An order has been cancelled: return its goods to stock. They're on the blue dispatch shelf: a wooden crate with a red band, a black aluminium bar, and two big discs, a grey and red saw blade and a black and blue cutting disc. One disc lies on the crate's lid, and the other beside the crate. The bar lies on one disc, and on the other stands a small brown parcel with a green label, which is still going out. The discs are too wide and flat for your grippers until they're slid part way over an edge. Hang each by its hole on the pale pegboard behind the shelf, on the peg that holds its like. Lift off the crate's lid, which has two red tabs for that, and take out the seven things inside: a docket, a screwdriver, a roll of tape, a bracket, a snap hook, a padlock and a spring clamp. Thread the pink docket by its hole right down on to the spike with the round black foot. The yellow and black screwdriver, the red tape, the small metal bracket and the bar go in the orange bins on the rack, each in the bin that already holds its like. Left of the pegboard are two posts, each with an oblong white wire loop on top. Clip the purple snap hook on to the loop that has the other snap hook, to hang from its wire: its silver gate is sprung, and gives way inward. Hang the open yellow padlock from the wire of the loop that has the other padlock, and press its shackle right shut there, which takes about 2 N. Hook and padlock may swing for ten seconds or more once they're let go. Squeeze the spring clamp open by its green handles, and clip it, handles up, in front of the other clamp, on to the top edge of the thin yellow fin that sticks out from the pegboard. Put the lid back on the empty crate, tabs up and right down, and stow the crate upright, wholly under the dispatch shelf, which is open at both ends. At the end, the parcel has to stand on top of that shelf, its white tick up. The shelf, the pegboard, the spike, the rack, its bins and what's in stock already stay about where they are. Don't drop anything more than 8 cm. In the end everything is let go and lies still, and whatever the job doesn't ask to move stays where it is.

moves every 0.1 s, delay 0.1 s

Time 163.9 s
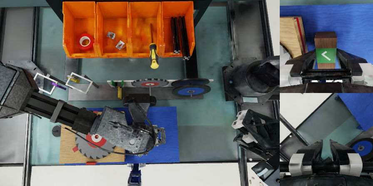C580 R571612233482596479421499561016 L503644238499600501600501503042

L500499503
L501499504
L501500503
L500500503
L500500503
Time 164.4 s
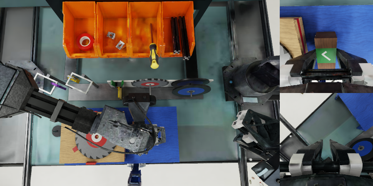C580 R571612233482596479421499561016 L503644238499600501600501503042

L500499502
hold
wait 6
L500500500500500500514
L501500499500500500509
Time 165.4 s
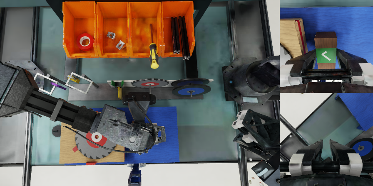C580 R571612233482596479421499561016 L503644239499600502600501504042

L501500499500500500507
L500499495
L499499492
L499499492
